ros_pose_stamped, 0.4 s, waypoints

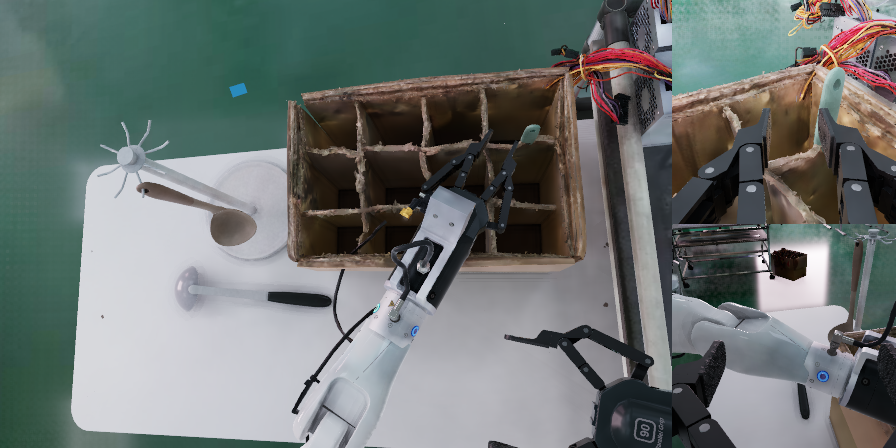R 352 -44 465, 15 98 -13, 99 -15 -2, 95. L 647 -59 293, 87 -46 -17, -46 -89 2, 32. Camera 431 -19 983, 15 25 -96, 5 -97 -25
right_pose: {position: {x: 0.3524, y: -0.0437, z: 0.4651}, orientation: {x: -0.574, y: -0.484, z: -0.497, w: 0.435}}
right_gripper: {position: 0.0954}
left_pose: {position: {x: 0.6466, y: -0.0594, z: 0.2935}, orientation: {x: 0.746, y: -0.175, z: 0.622, w: 0.162}}
left_gripper: {position: 0.0321}

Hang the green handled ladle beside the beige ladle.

left_pose: {position: {x: 0.6337, y: -0.0874, z: 0.2884}, orientation: {x: 0.741, y: -0.175, z: 0.632, w: 0.141}}
left_gripper: {position: 0.0327}
